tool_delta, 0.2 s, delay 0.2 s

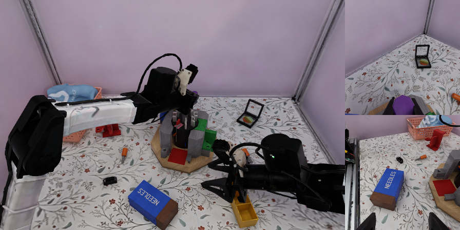R 92 494 340, -86 39 33, 36 1 93, 61. L 70 457 630, 66 34 67, 71 0 -70, 22. Camera 679, 0 65 76, 100 0 0

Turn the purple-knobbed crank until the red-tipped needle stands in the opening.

R500500500500500500501 L500497499500499500489
